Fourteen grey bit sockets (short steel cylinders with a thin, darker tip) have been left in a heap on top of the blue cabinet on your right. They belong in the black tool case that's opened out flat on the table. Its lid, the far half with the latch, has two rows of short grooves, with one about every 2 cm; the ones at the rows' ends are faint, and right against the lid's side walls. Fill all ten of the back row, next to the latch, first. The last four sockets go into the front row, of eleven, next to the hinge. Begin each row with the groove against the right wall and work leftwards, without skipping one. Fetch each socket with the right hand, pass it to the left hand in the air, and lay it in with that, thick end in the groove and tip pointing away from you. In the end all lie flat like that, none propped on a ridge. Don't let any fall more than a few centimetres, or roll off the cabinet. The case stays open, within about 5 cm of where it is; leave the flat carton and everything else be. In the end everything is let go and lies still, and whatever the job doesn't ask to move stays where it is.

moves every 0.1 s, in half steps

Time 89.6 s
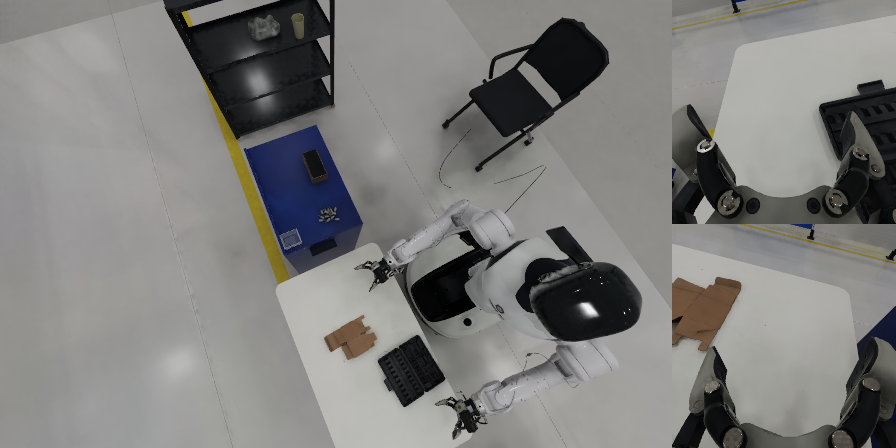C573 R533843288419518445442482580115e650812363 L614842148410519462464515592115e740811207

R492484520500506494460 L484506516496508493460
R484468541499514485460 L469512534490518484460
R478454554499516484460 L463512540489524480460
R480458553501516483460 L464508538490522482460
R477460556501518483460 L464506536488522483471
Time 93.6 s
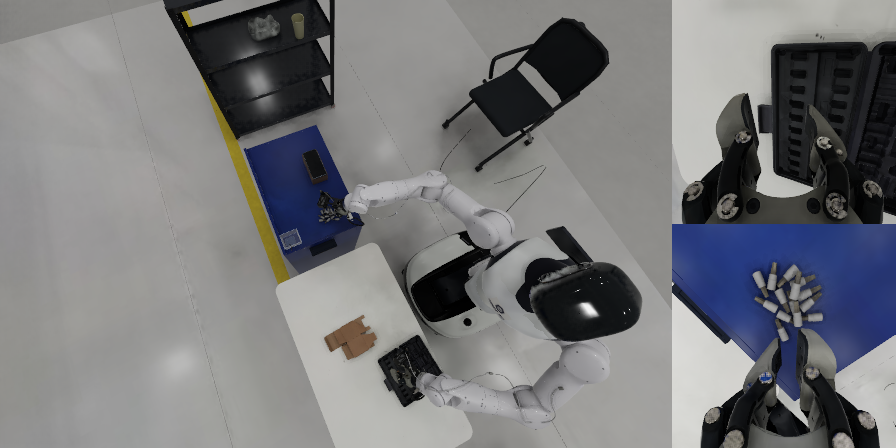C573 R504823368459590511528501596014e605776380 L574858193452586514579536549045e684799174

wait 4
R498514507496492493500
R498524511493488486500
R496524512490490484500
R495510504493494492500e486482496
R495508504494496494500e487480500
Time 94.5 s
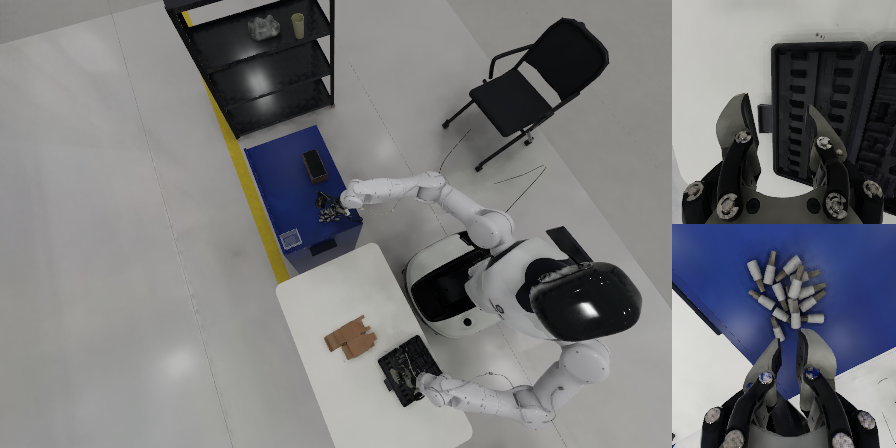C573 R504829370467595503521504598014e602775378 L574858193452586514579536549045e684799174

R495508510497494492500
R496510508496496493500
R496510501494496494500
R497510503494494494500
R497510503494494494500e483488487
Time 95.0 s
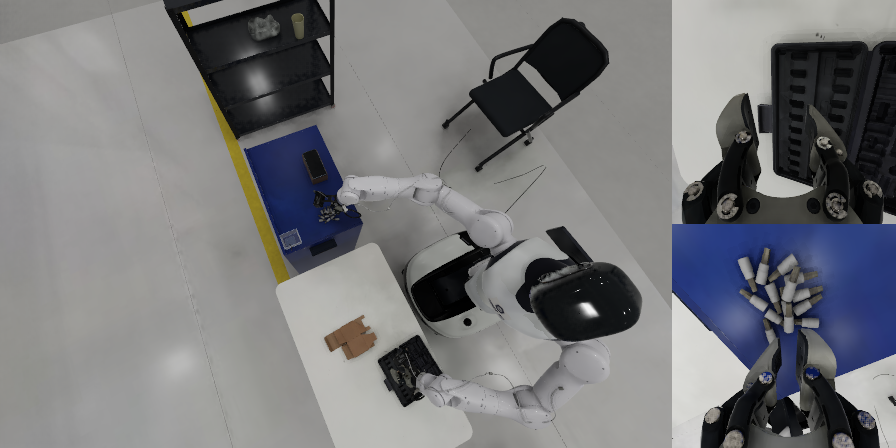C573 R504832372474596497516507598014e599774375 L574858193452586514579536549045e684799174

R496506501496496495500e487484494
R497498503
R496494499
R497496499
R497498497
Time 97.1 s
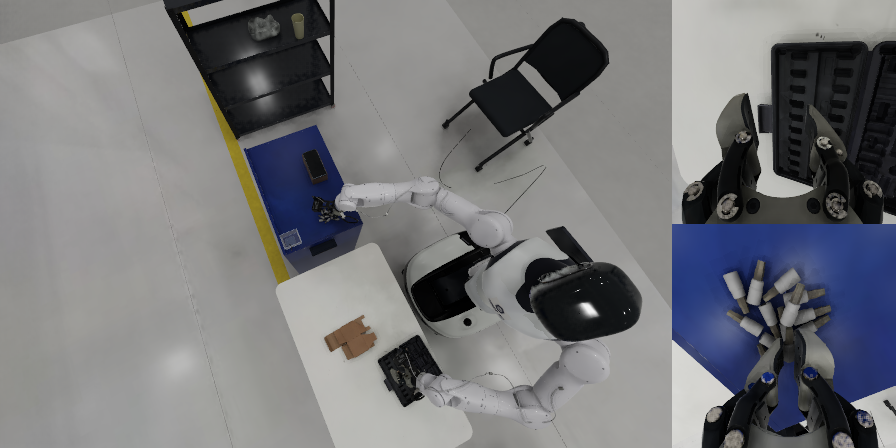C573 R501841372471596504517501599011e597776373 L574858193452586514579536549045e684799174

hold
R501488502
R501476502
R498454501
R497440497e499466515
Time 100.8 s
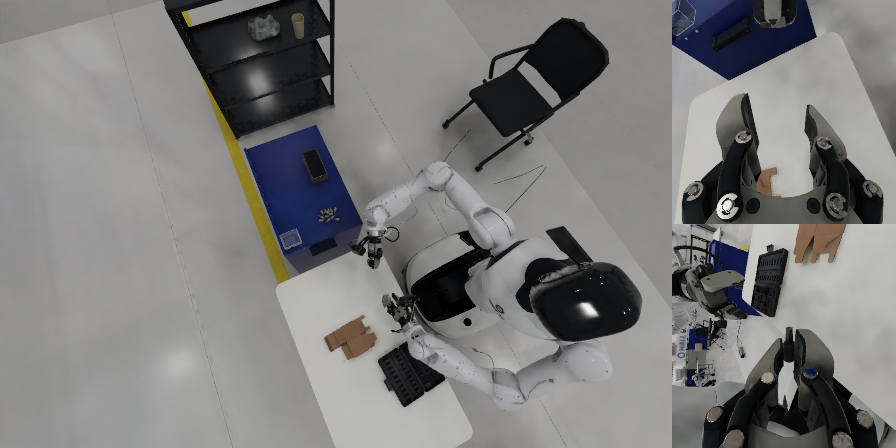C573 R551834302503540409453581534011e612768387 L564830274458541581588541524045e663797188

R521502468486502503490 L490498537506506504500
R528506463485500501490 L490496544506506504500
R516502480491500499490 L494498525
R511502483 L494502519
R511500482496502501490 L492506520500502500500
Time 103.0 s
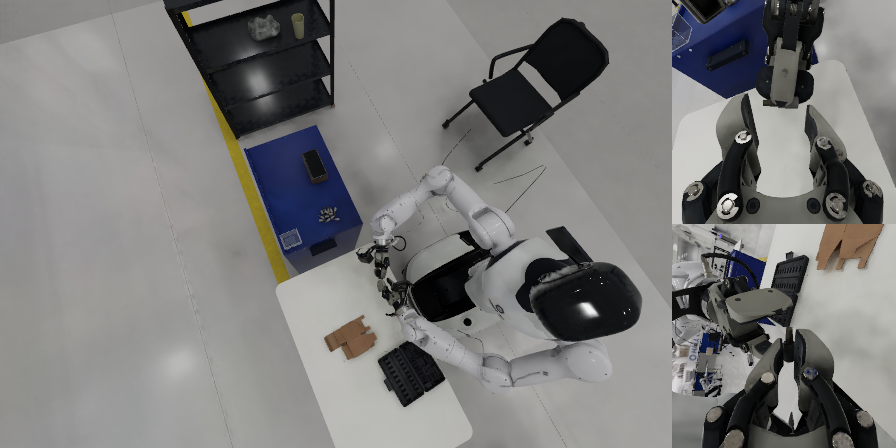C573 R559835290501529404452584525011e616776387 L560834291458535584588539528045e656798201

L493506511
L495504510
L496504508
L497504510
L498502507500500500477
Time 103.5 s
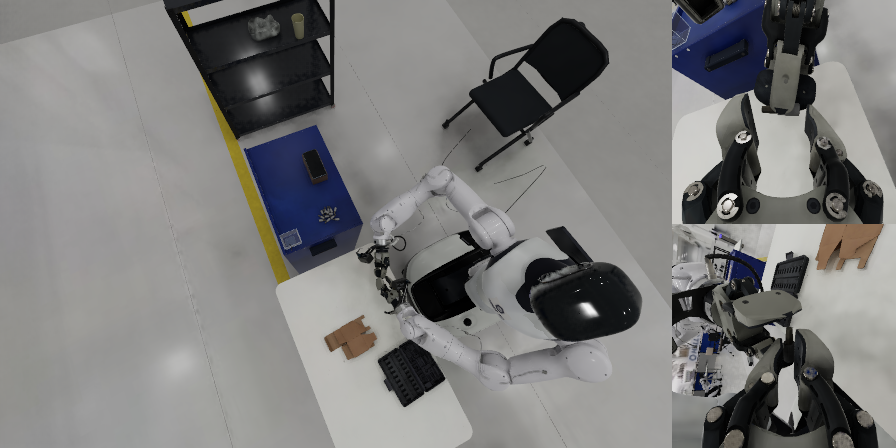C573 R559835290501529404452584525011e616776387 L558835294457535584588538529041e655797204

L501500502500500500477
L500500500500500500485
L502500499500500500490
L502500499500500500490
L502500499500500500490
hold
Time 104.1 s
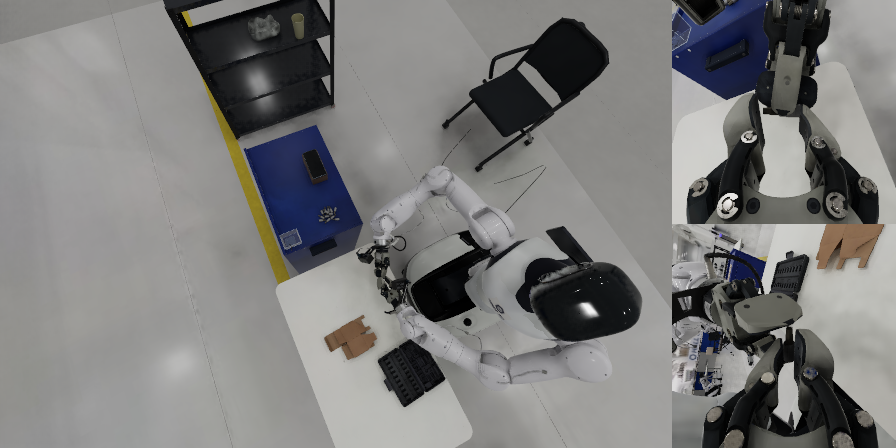C573 R559835290502529404452584525011e616776387 L558835294457535583588538529032e655797204

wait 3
R500500500498502501514
R500500500498502501509
R501500502500500500507
R504502501
R504502501
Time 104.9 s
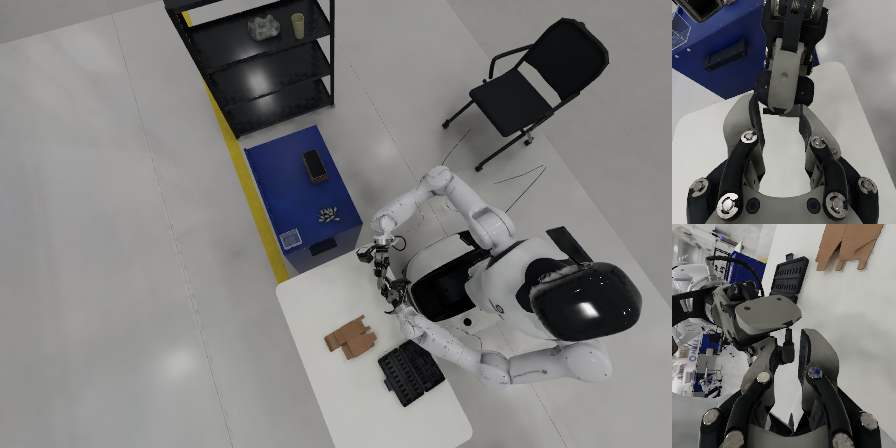C573 R559835290501529404452584525019e616775387 L559835294457535583588538529032e656798204

hold
R502494518
R502490535
R484488552497506492500 L508494480
R472492560494512483500 L516488461
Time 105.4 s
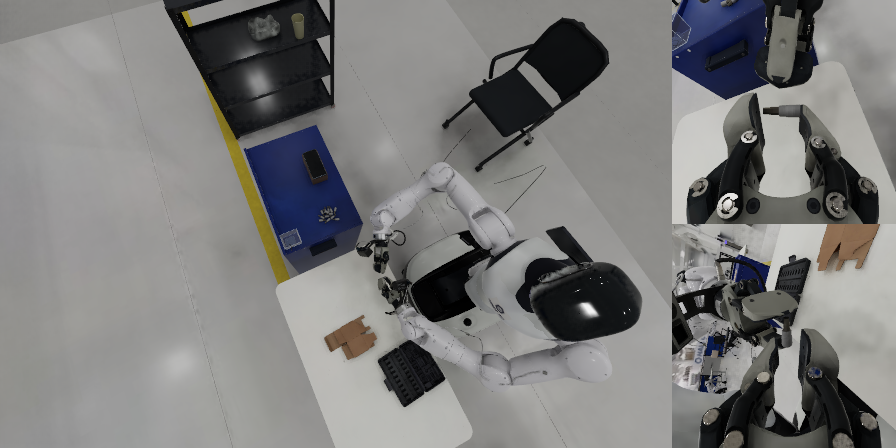C573 R557832297499526403456587523019e616771388 L560834291457535583588539529032e657798202

R460494562497516478500 L514498442494496496490
R457496559496516476500e509510501 L510506437489492491490
R454494558499516477494e508516499 L506512437486492490490
R451494555499518477494 L504516437487492492490
R451492555502516476495 L502518438487490492490
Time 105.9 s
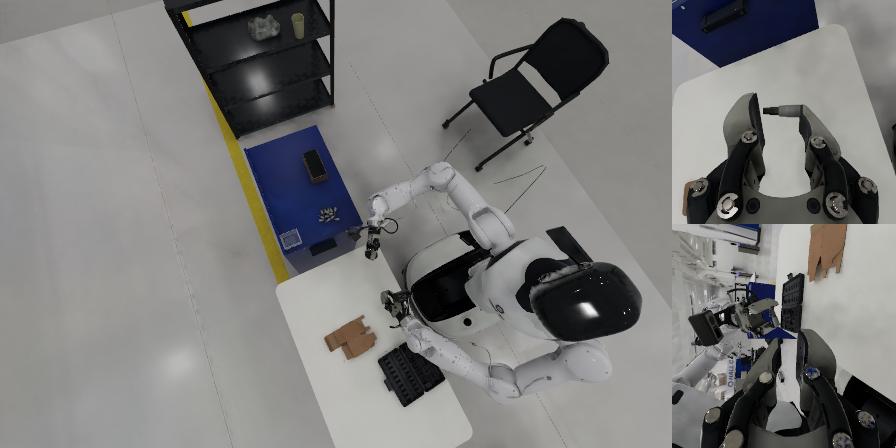C573 R546831312491525404480594526014e616771388 L562838276455547576589535530032e662798192

R451492555506514475500 L500518437486490490490
R449490553511514477500 L500518439485490488490
R449488553512514479500 L498518437484488491490
R450490553516512480500 L498518437484490491490
R451490555519512481500 L498520437483490489490
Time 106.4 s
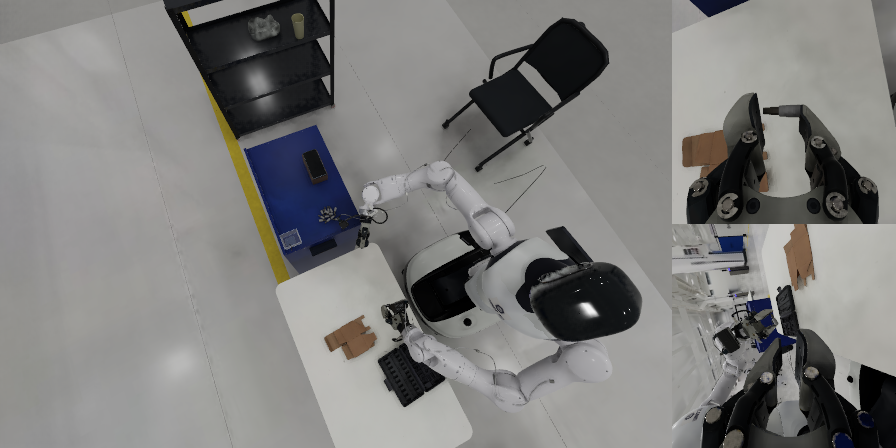C573 R535830325486538409505592538013e612768387 L562844260454562564589530534032e664797187

R449486553524512483500 L497518436483488489490
R449488553526512485500 L498518437482488489490
R448486552530510488500 L500520437482488489490
R448486552532510489500 L498518437483490489490
R447484548532512493500 L500518437483490489490
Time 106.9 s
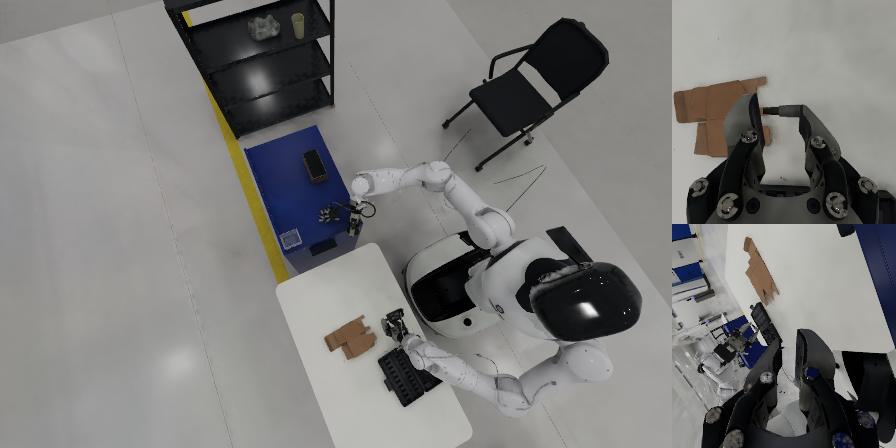C573 R523829340485564425522576561013e607765385 L563850245456575549589527538032e665795184

R450486545532512495500 L496520434482488489490
R453490543534510495500 L499522435482488489490
R455490541533510497500 L499522435483488489490
R453490535532512500500 L499522435483488487490
R455494536534512501500 L499524435483488487490
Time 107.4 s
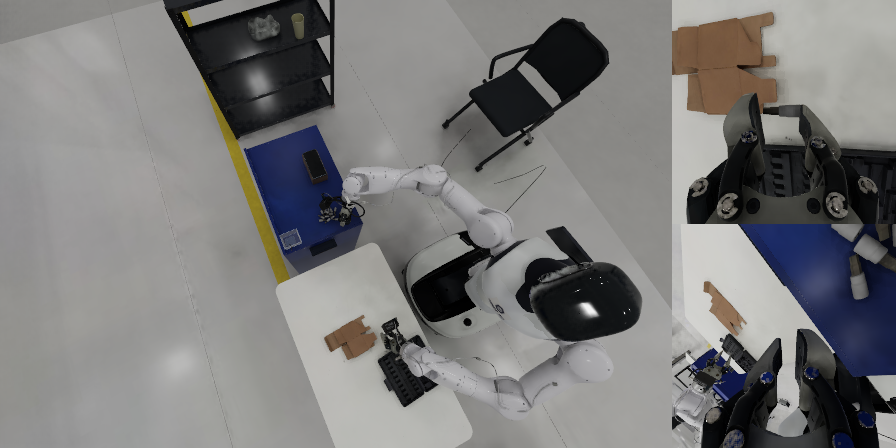C573 R512830353482586452533551579013e602766381 L563856229461586532587524543032e663792183

R458496533534510501500 L498522439483490489490
R461496534535510503500 L500524439483490489490
R461496534533512504500 L502524438484490491490
R459498535535512505500 L502524438486490490490
R474498517520506504500 L500514462492494494490
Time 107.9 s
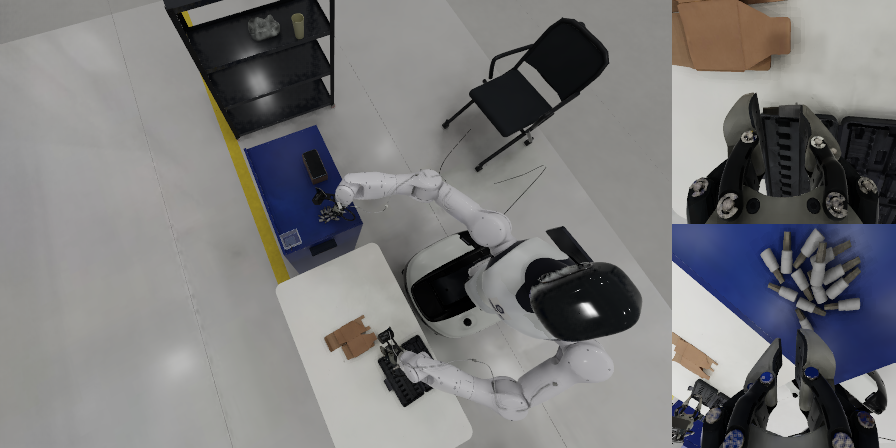C573 R504830364477596483540526588013e596767375 L564863214467593517585522547032e661790183

R477500512516504503500 L499512466492494494490
R477504525520508504500 L501514466492494494490e489484498
R475502519520508504500 L501516460492494494490e489484498
R486500509511504502500 L499508473493498498490
R487500506507502502500 L499506479495498498490
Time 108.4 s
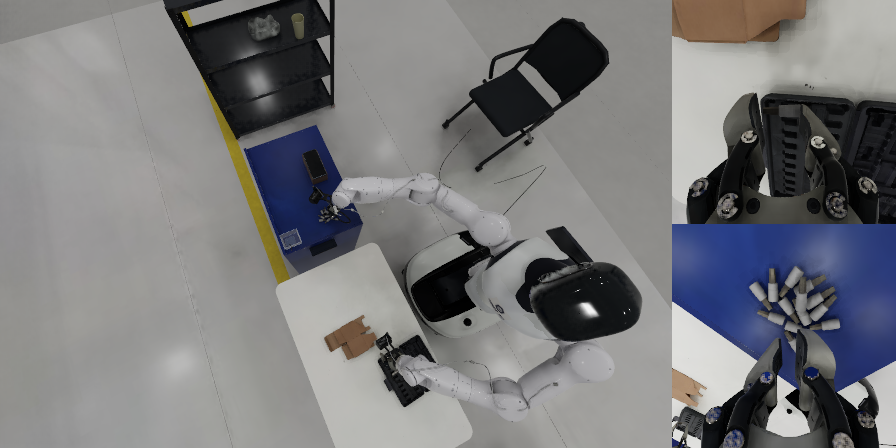C573 R499831368474597497544514588013e593767372 L564866207470595511584521549032e659788183

R486502513507502502500 L499508484
R485502511507502502500 L499508479
R488502508505502502500e492492494 L501506483497498499490
R490502508505502502500e494490496 L501504483
R490500514507502502500 L499506484
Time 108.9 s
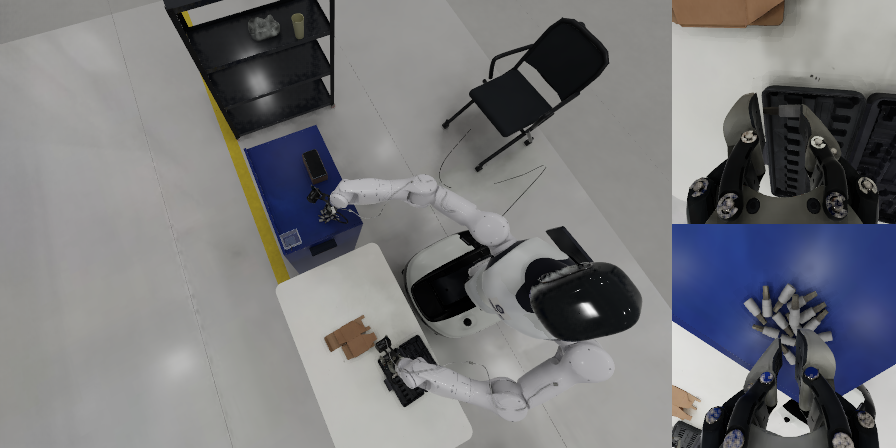C573 R496832372473596504546509588013e591767370 L564868203471595509584521550032e659788183

R489500512505502502500 L499506484497498499490
R491500505503502501500 L499504485
R494500502 L498500494e494488496
Le494490496
L498498494
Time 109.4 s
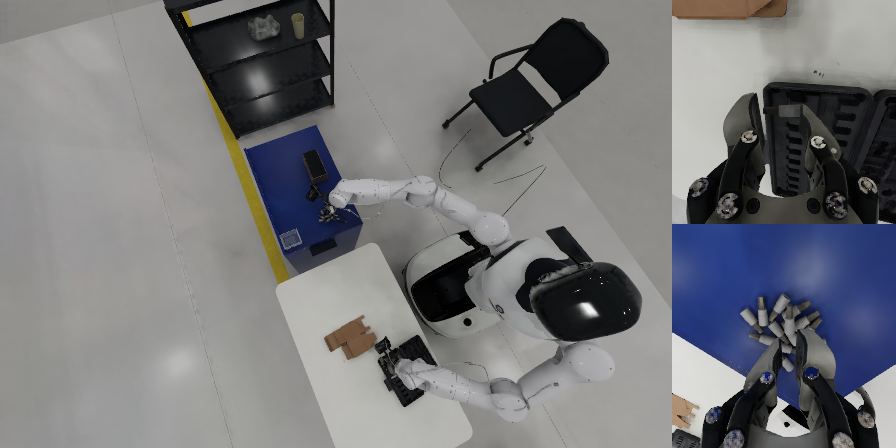C573 R495832373472596506547508588013e590767369 L564868202472596508584521550032e658787183

L498498494
L499498496
hold
hold
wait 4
R494524502512502504500 L500518500
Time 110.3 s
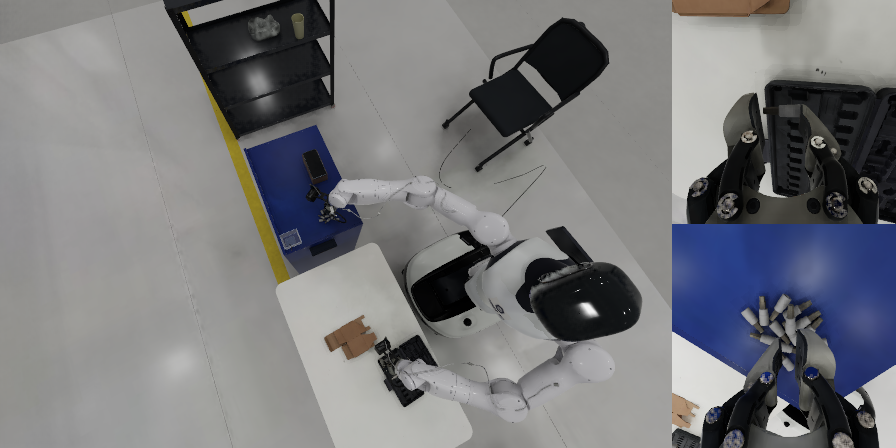C573 R494832374471596508547507588013e590767368 L564869201471595507584521550032e658787183

R489546504524504509500 L500534500
R493550498516500505500 L503536501
R495538498 L503530501
R494522506 L503520501
R495516504 L504516501
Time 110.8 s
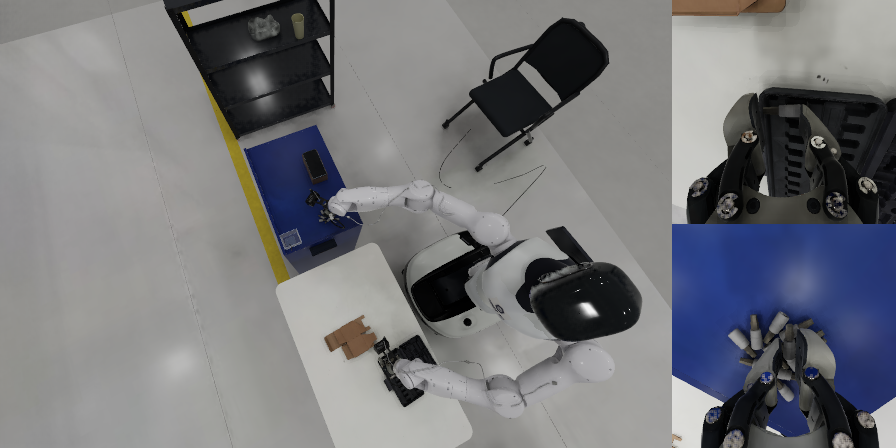C573 R492841374469594516548501588013e590771366 L564874201471595507584521550032e657788185

R496506501 L503510501
L501506502
R499500503500500500493 L501504502500500500514
R499500503500500500493 L503504501500500500505
L503504501
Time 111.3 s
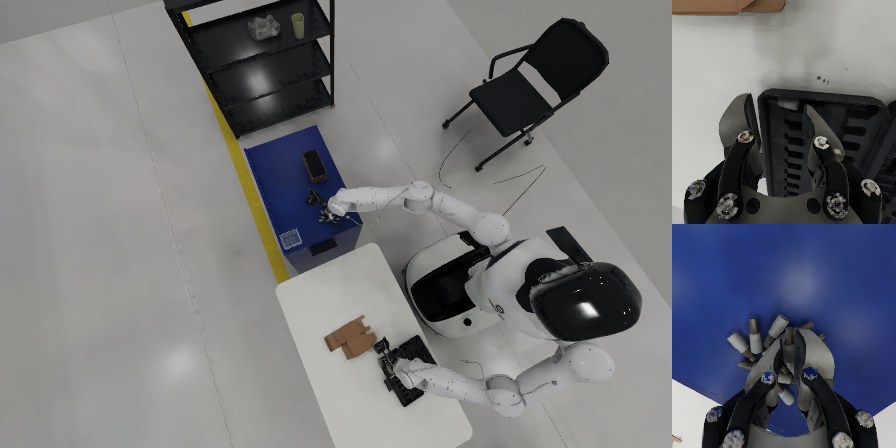C573 R492842374469594516548501588011e589771365 L564875201471595507584521550039e657788185

L503504501
hold
hold
hold
R500488500 L500488500
R500476500 L500476500
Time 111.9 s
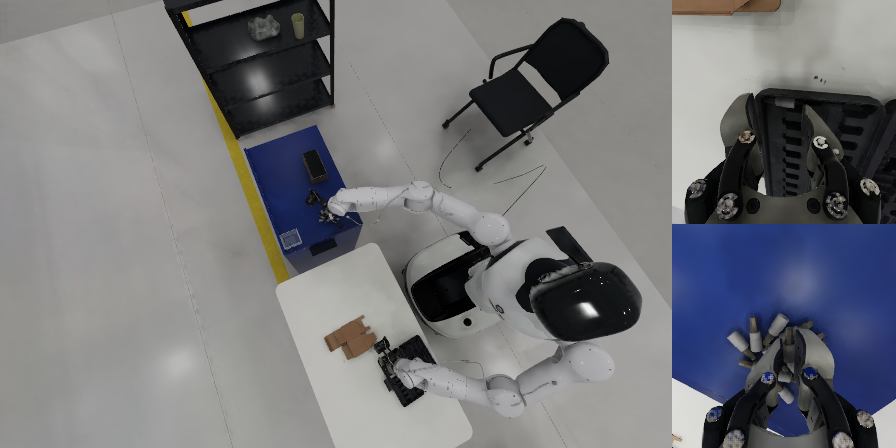C573 R492841374469594516548501588011e589770365 L564875201472596507584521550037e657788185

R500456500 L498456501
R498442501 L496440499
R496460501 L496456499
R497482499 L496480499
R502498499 L499498498
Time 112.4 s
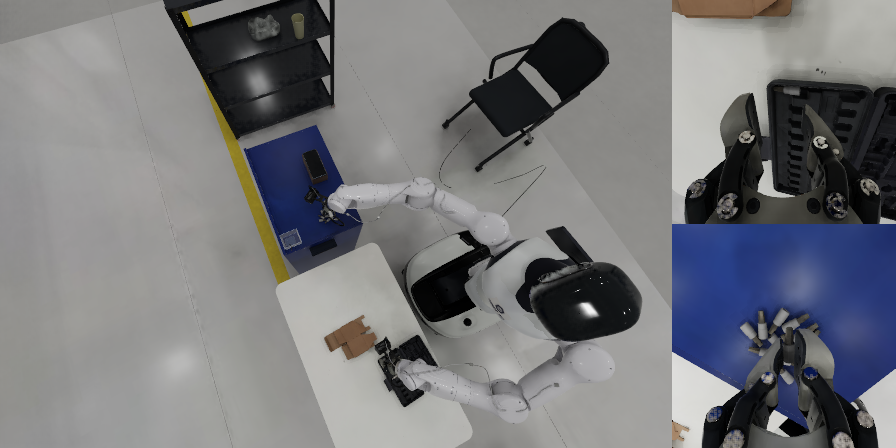C573 R492833374469594516548501588011e590768367 L564867201471595507584521550037e659786182

hold
hold
hold
hold
R518496477496496501490 L501486521503502501506
R534490457491492503490 L500476544506504504506
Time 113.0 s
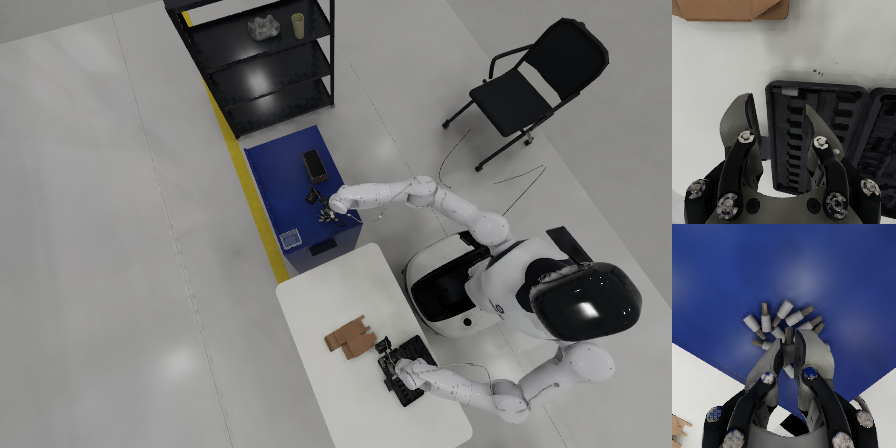C573 R494832371468594513547504588011e592767370 L564865203471595508584521550040e659786181

R542490450487486506490 L500470557511508507500
R545492451486482507490 L504474556513510508500
R547496452483480506490 L504474554514510510500
R546498450483480506490 L503474558514510510500
R547500452483480506490 L503474558517512511500
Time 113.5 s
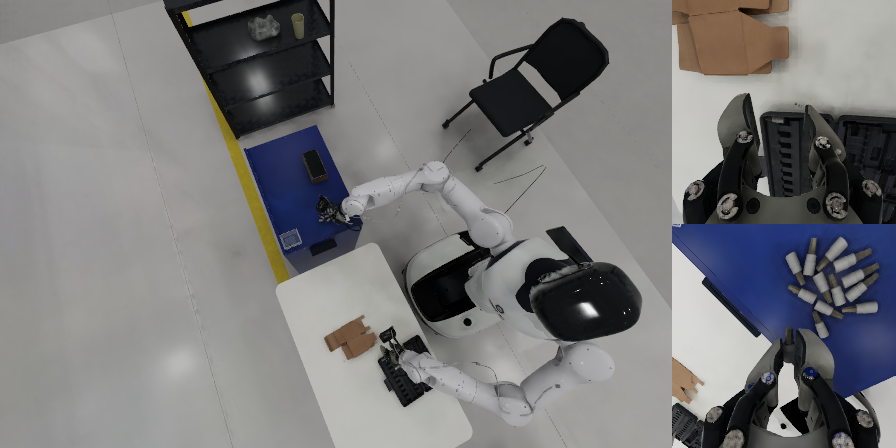C573 R505830356461592491532522592011e603760383 L564858218464591522587523544042e662787179

R549502452481480506490 L502474556517512511500
R548504456481480506490 L505474551517512511500
R548506456481478506490 L504472556517512511500
R550508453481478506490 L504474556517512511500
R548508454479480507490 L504474556517512511500
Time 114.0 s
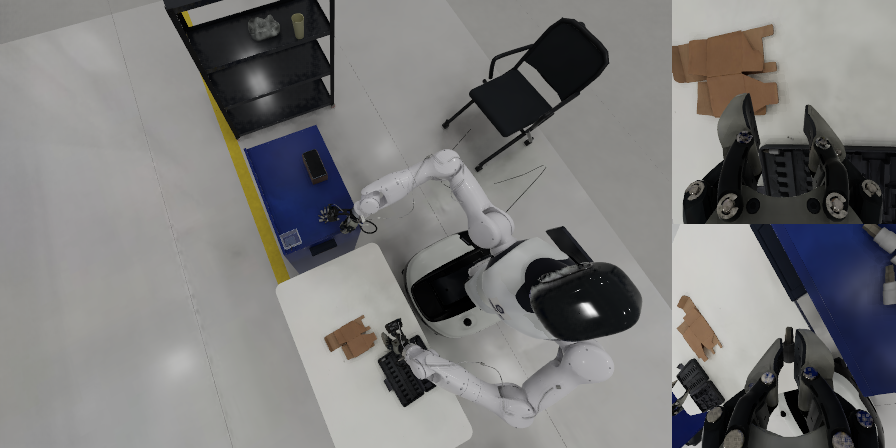C573 R515829342459584465511543590011e610745388 L564850232459582539589526539042e664789178

R549508452479478505490 L504474554517512511500
R547508452479478505490 L504474554517512511500
R546508450477478508490 L504474556517514513500
R546510450475478508490e499486498 L504474556517514513500
R547512452477478506490 L505476553517512511500
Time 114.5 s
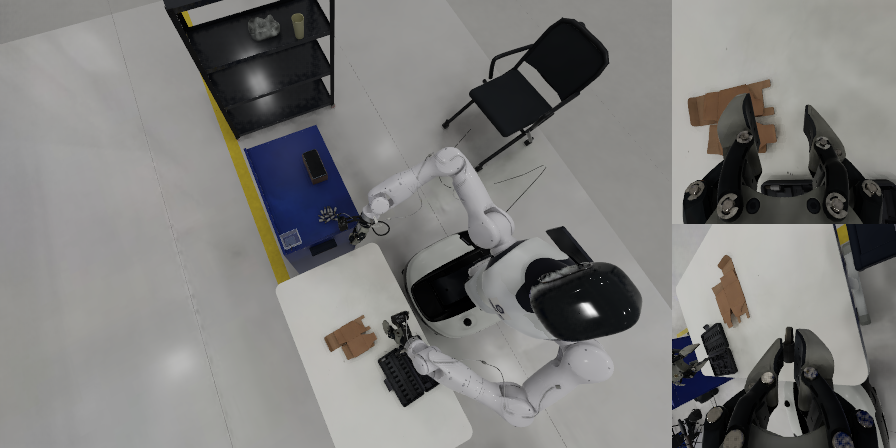C573 R527830328463571440490561578011e611740389 L565843246456570556589531533042e666791178

R547514452479480505490 L504474556517512511500
R546512448477480508490 L503474558517514511500
R547512446475478506490 L501474559517514511500
R546512448477478506490 L502478556517512511500
R543512452477480508490 L502482556517512511500
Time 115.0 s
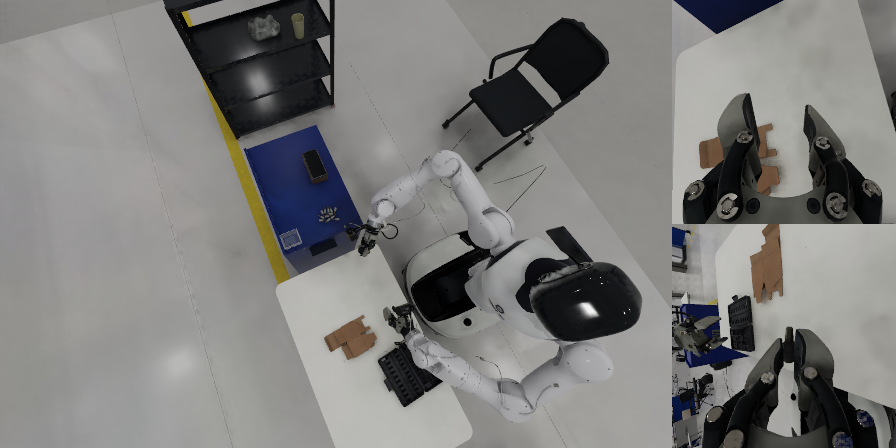C573 R539832314473553420471575559011e610745388 L565836261456556570589536527042e664792181

R542512450477482508490 L500484557516510509500
R544512449479482505490 L499484558516510509500
R544510449479482505490 L499484558514510510500e482500521
R540510450479482507490 L497488558513510508500e479500524
R524510471489490504490 L497494535506506504500
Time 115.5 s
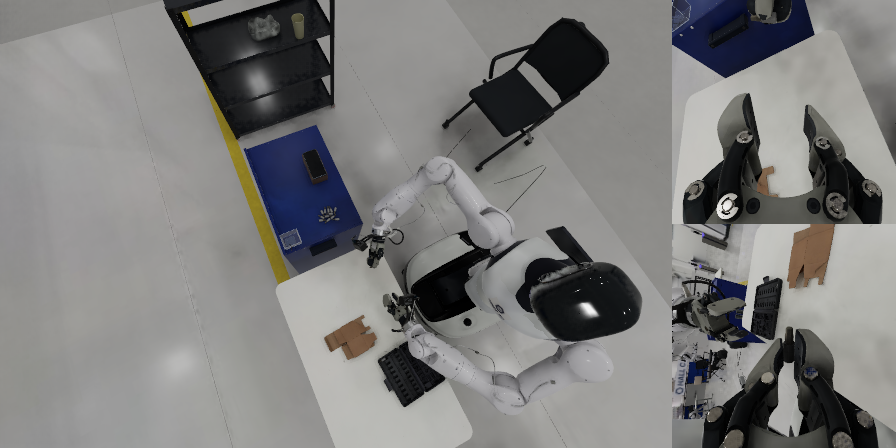C573 R550834301485536408458582539011e608754387 L565831275459543581589540524042e661793186

R519508475490492501490 L495496529506504504500
R522504471489490504490 L491498530506506506500
R526506466487490505490 L494498538508506506500
R513502481492496503490 L494500519
R510504486496498501490 L494504515
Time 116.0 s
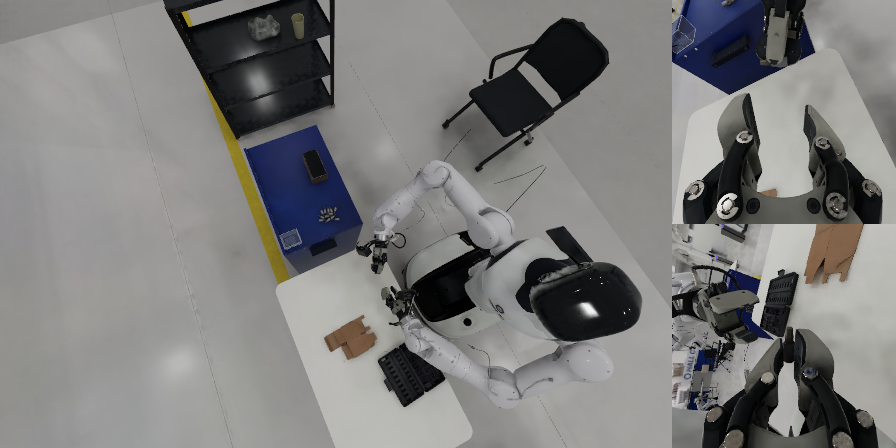C573 R555834295490528405454584529011e607760386 L563830282461537584588542523042e658794191

R512502485496498501490 L495508516
R515502482 L496506518
R512502485496498501490 L496506514500502500500
R511502488496496501490 L496506512
R511504488 L495506510
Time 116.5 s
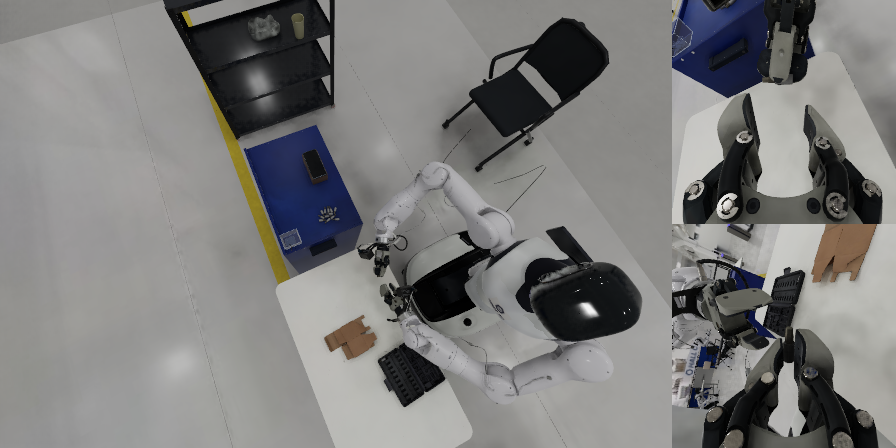C573 R558835292493526404452584526011e607762386 L562831286461537584588542522042e656794194

R509504489 L495504510
R507502489498498501490 L495504510501500502500
R506500492 L496502508
hold
hold
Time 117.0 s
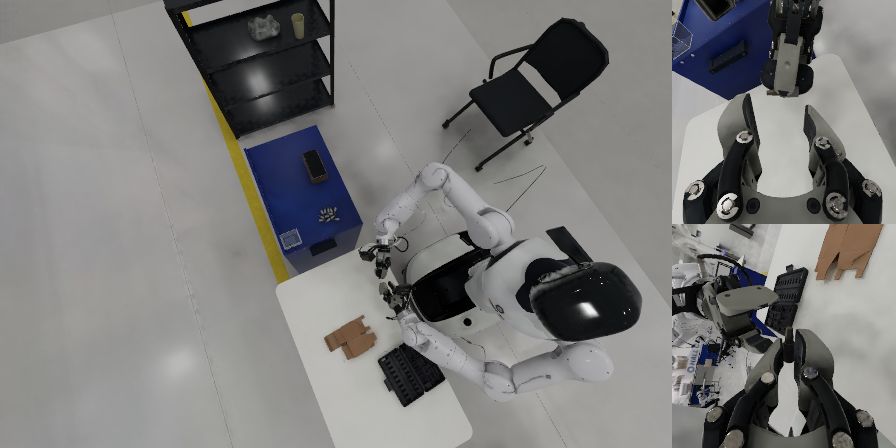C573 R559835290494525403452584525011e607763386 L561832287461537585588543522042e655794196

hold
L495506510502498499500
L491510518502496499500
L494510521501496497500
L494510515
L495506510
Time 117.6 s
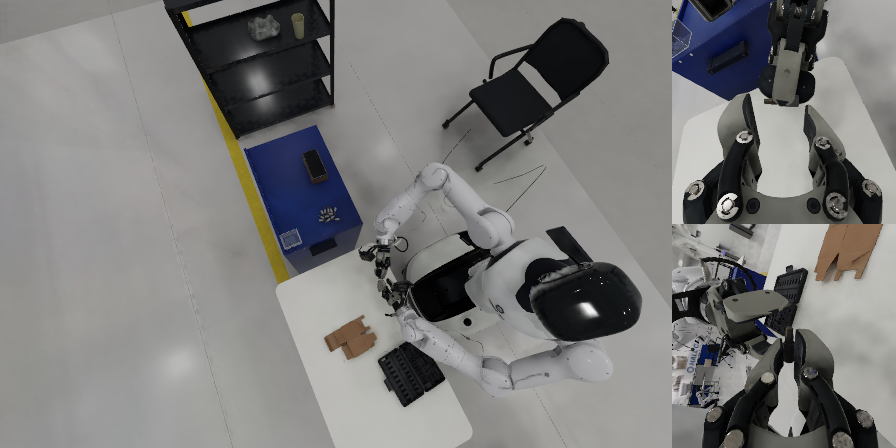C573 R559835290494525403452584525011e607763386 L560833291460536584588542524042e654794199

L494506508
L495506510
L495506510
L497504510
L496504508
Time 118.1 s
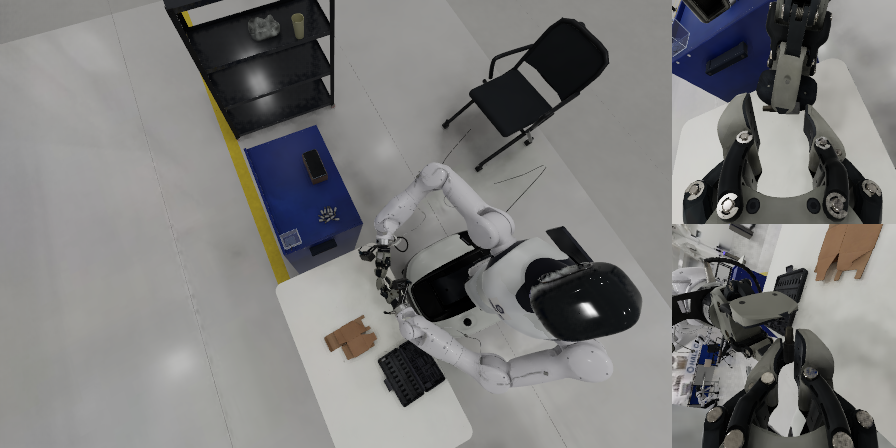C573 R559835290494525403452584525011e607763386 L558834293459536584588542524042e653794202

L498502505502500499479
L500502500502500499479
L499502498500500500485
L500502500500500500490
L500502500500500500490
L502502499500500500490
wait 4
R500500500500502500514
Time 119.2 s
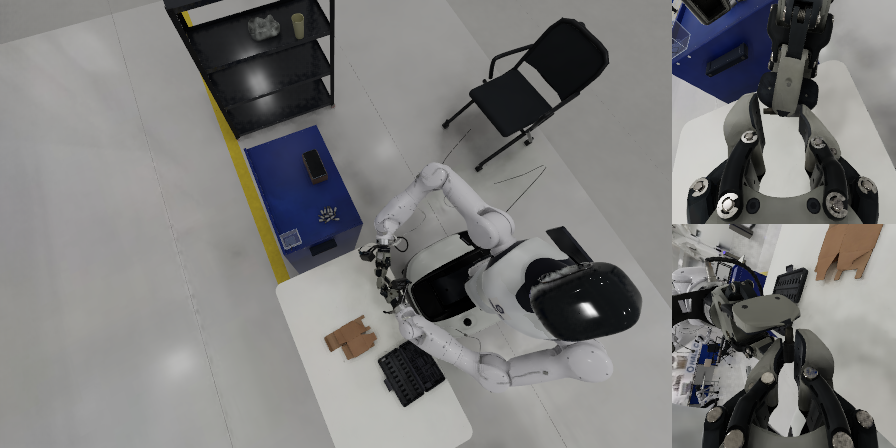C573 R559835290494525403452584525011e607763386 L558834294459535584588542525032e653794203

R500500500500502500509
R501500502500500500507
R504502501 L498496501
L498496501
L498496501
R501498516 L498496501
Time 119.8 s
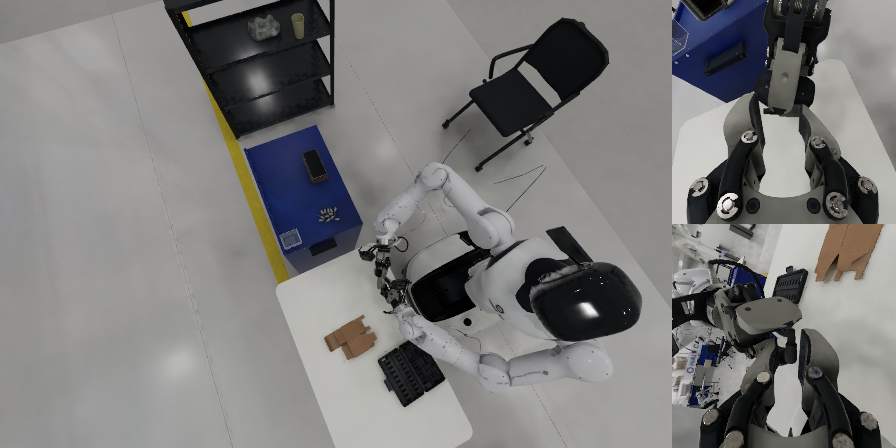C573 R559835290494524403452584524019e607762386 L559835293460536584588541525032e653794202

R502494531 L498496501
R493494547508504499500 L507492477499498498490
R484494552515506499500 L518486454
R476492553521506499500 L517498433492494494490
R471496550525506498500 L514512430487492492490
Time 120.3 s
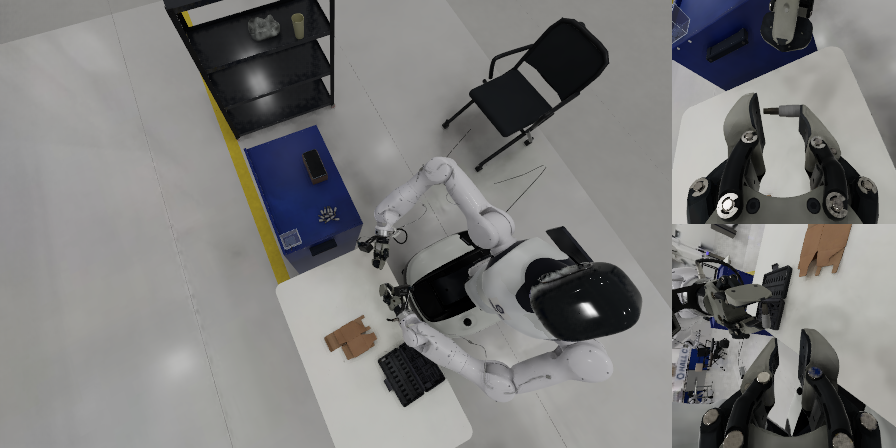C573 R555834302490535407454581536019e608753388 L561834284458540581588540525032e657794195

R464492548527508497494 L508518432486490490490
R461490547527508499494 L506522430484488491490
R460488545529508499500 L504522431483488489490
R460490545531508498500 L506522430483488489490
R460488543530508500500 L503522429483488489490
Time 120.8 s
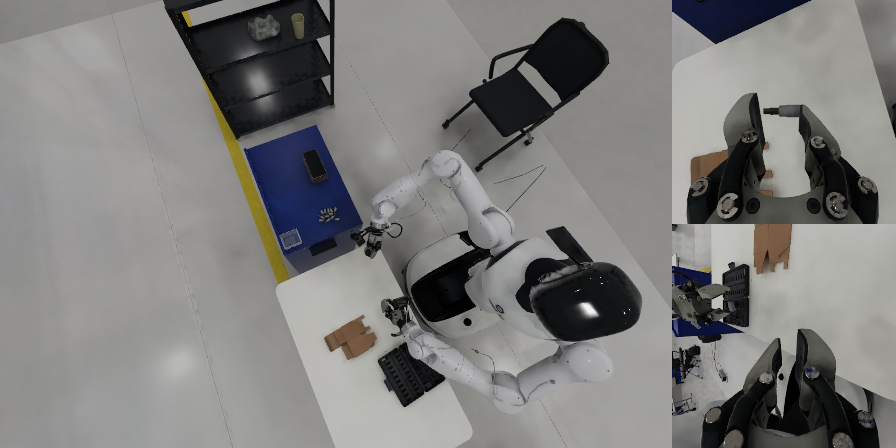C573 R546833315484559421460569560014e610743388 L562840266455556570589534529032e662794186

R460488543530508500500 L504524431483488489490
R461488541529508499500 L501524430481488487490
R461488541532508500500 L503524429481488487490
R460490543532510500500 L501522430481486487490
R461488541530510500500 L503524429481486487490
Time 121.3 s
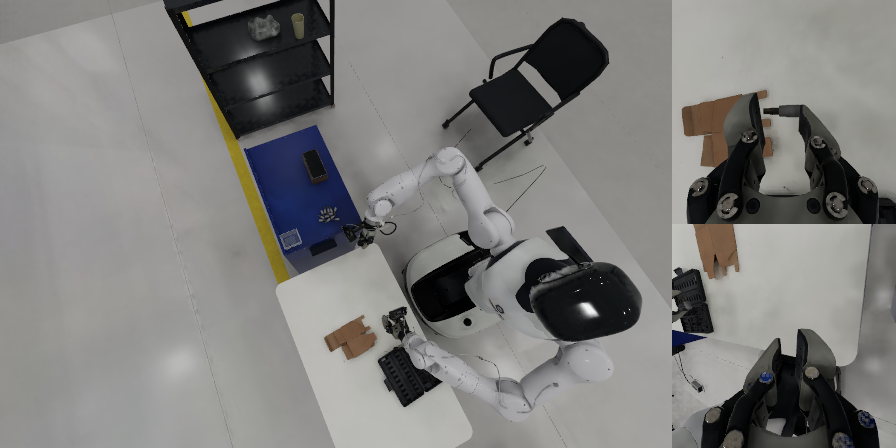C573 R536833327480580443467549580014e611740388 L563847249456572554589529534032e664792181

R461492541529508499500 L502524432481488487490
R460492543529508499500 L503524429481486487490
R457494542530510500500 L503524427480486486490
R459496541532510500500 L503526427480486486490
R461500541529510499500 L501526428481486487490
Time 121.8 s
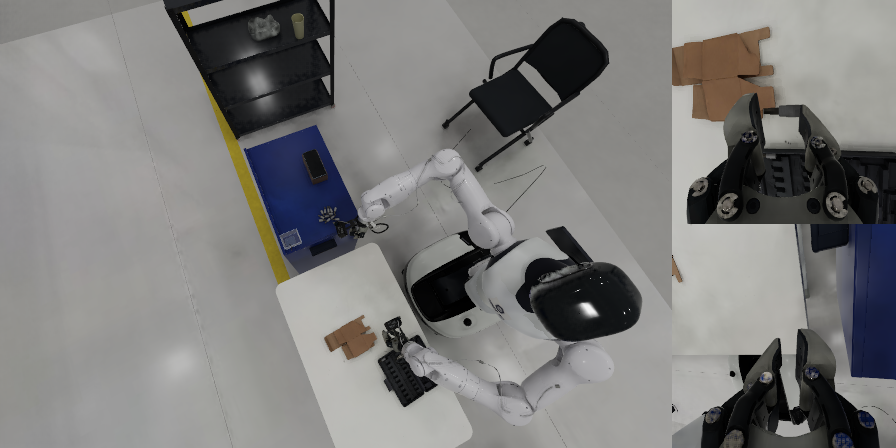C573 R527832340477593470475524594014e609746387 L564854231460584536588525540032e663789179

R461500541527510499500 L503528429481486487490
R459502541529510499500 L505528427481486487490
R458498538527510499500 L505528427481488487490
R457500536523510499500 L505530428481488487490
R456500538525510498500e468566462 L504530431483488487490
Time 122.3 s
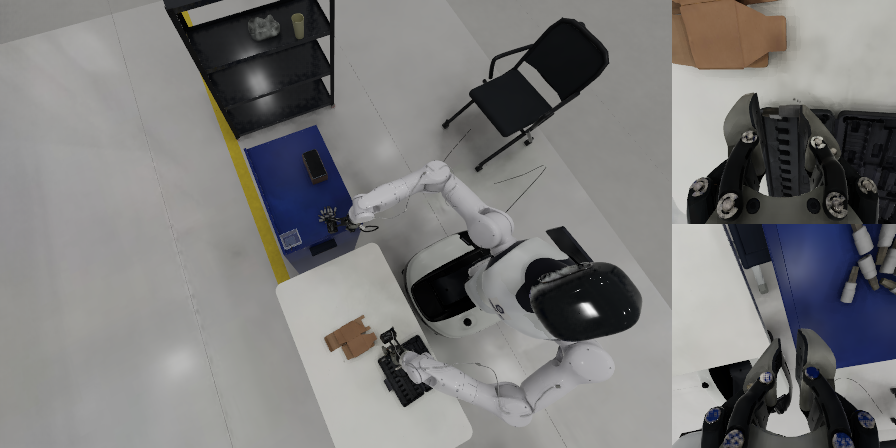C573 R518833353479598499483497599014e604763383 L565861213467593517586522546032e662787179

R472500518513506500500 L503518459491492492490
R475500513509504501500 L502516463492494494490
R474502528515504499500 L505518458490494495490
R474504524515506499500 L505520454489494493490
R484500510508504499500 L504512473494496496490
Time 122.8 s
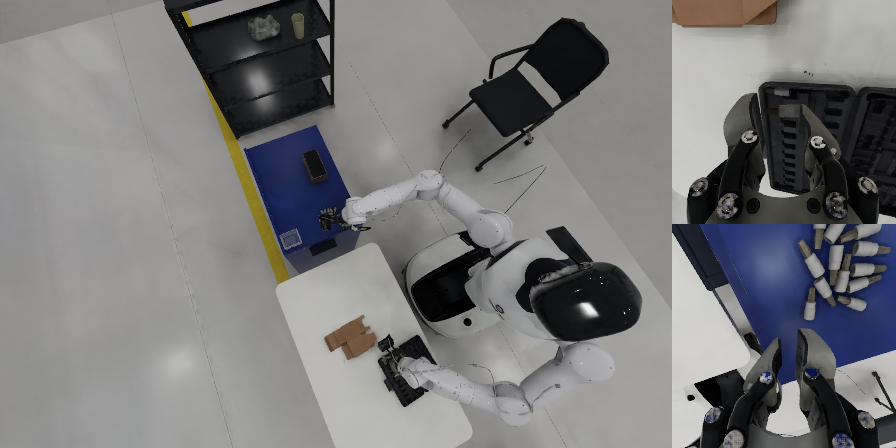C573 R512834359479597512488485598014e599769377 L566865204471595508585521549032e660786180

R488500508 L501510478495496498490
R487502513504500499500e490488495 L501512478
R488502515504502501500e490486495 L502512476497498497490
R488498515 L502510480
R487498513503502501500 L501508485497498499490
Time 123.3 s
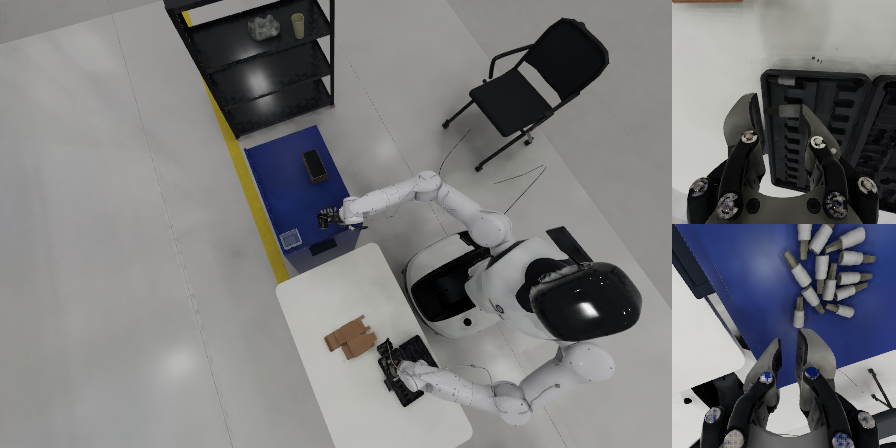C573 R509835362479597515489482598014e597769375 L567867199473596506584521550032e660786180

R489500512504502501500 L501508485
R492502507 L501508485497498499490
R492502509502500499500 L503508484
R496500506e492488496 L501504491
Re496486499 L501502496
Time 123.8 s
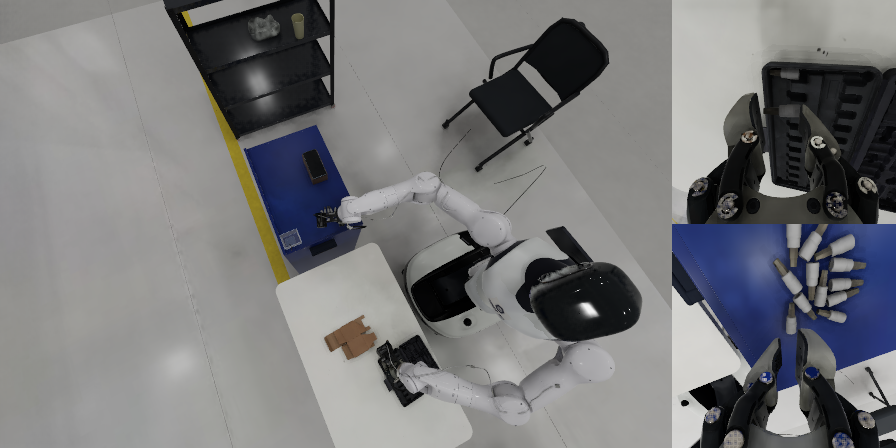C573 R508835363480597517489481597014e595768374 L567868197473596505584521550032e660786180

R497496503 L501502496
R496496499 L501502496
R497498499 L501502496
hold
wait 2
R495522504 L500514500497500499490
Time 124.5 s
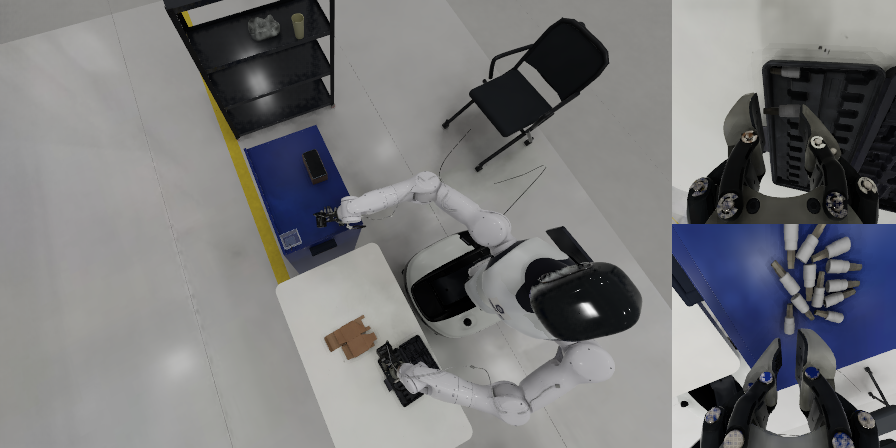C573 R507835364479596517489480597014e595768374 L567869196474596504584521550032e660786180

R490544508501500502500 L500530500497502499490
R492546509 L499532504
R496536508 L503528503
R498524505 L503518503
R499518504 L503514503
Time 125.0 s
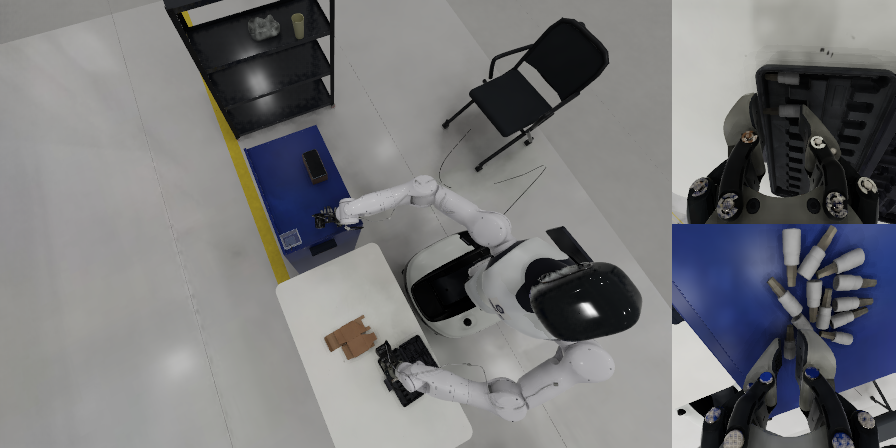C573 R505843365479596517489480597014e594771372 L567874196474596503585521549032e658787183

R501510504 L501510504
R503506501 L501506504
R503504501500500500493 L502504506500500500514
R501502502500500500493 L501502504500500500505
L501502504
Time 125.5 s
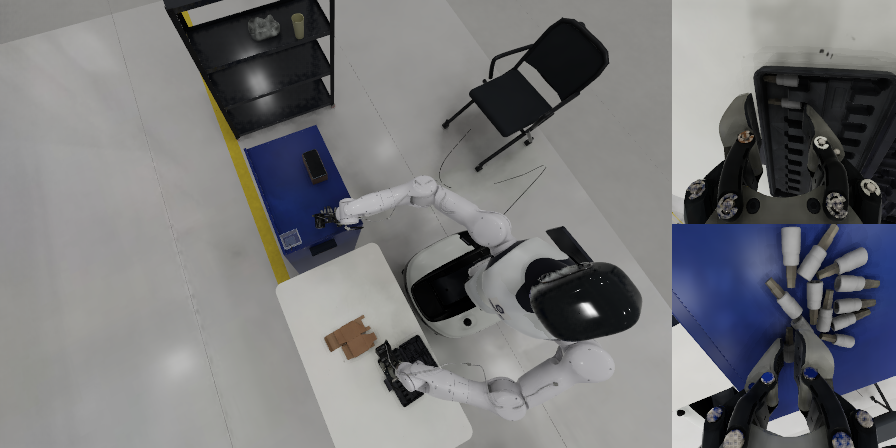C573 R505844365479596517490480597011e594771371 L567875196474596503585521549038e658787183

L501502504
hold
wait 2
R500488500 L500488500
R500476500 L500476500
R497454499 L497456499
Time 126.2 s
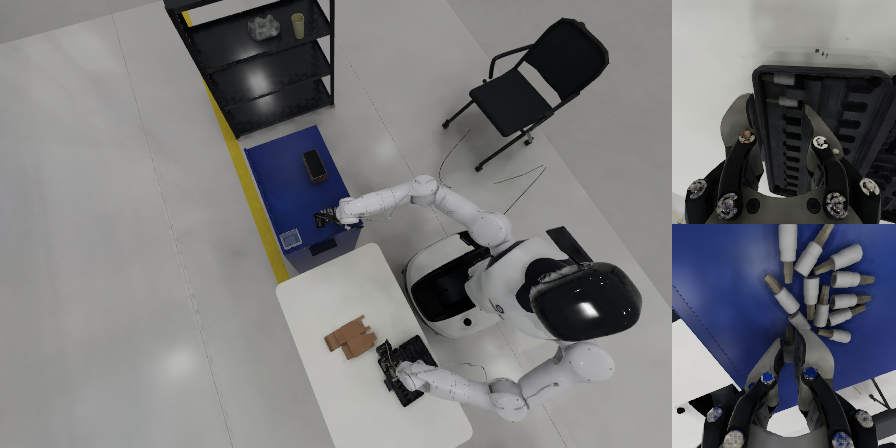C573 R506841366480596518489480597011e594770372 L567873196475597503585521549037e659787182

R497440499 L497442497
R496458499e499476509 L495458498
R495482498e499484504 L496482499
R497496499
R497496497
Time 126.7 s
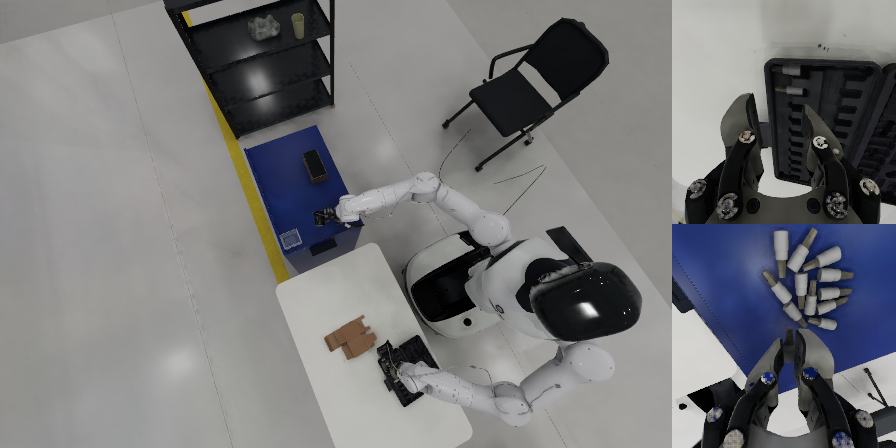C573 R505835366479596517489480597011e594767374 L567867196474597503585521549037e660785180

hold
hold
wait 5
R516496480494498500490 L500488523505502502506
R531492460488496502490 L500476549508506506506
R539492453484494501490 L499472566511508509505
